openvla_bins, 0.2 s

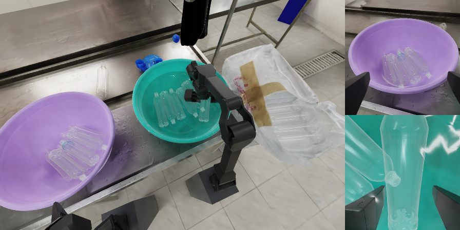R 175 -71 725, 35 32 88, 92 7 -39, 53. L -276 218 271, -57 -40 71, 77 -55 31, 86. Camera 716, 0 -48 -88

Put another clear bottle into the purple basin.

129 129 132 128 130 129 177 128 128 128 128 128 128 255
